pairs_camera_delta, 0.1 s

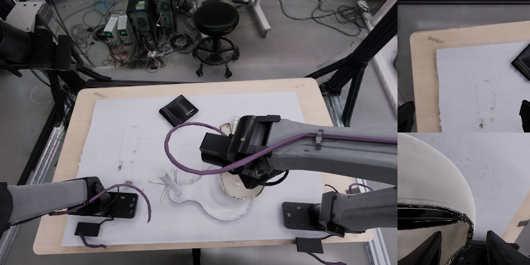R 170 100 508, 39 28 88, 82 -53 -20, 40. L -321 -159 435, 6 -3 100, 100 3 -6, 90. Camera 616, -3 -43 -90

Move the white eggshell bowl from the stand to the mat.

R: position x=+4 y=-2 z=+24 rotation rx=+2.1 ry=-1.3 rz=+0.5 grip=+1
